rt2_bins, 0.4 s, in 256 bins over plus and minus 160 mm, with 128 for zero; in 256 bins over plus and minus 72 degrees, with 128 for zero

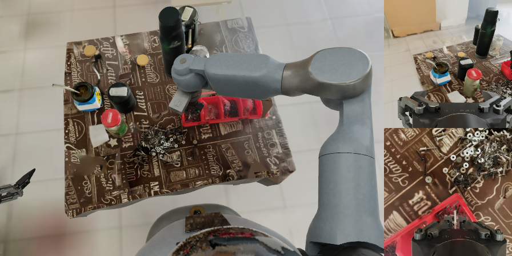R 477 -16 49, -1 0 -100, 56 83 -1, 12. L 298 443 305, 74 -33 -59, -40 -92 1, 103. Camera 118 20 962, 32 -4 -95, -12 -99 0

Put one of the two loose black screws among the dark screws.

0 130 129 162 128 128 128 228 128 128 128 128 128 128 0
